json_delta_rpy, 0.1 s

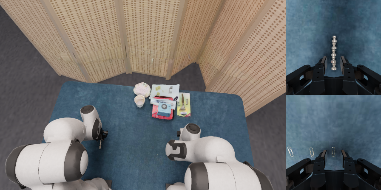R 238 -266 26, -24 0 -97, 1 -100 0, 30. L 302 274 31, -26 -3 -96, -9 100 0, 29. Camera 71 -30 1185, 44 3 -90, 6 -100 0

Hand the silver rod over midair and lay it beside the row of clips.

{"right": {"position": {"x": 0.3, "y": -0.2, "z": 4.6}}, "left": {"position": {"x": 0.1, "y": -0.3, "z": -0.1}}}
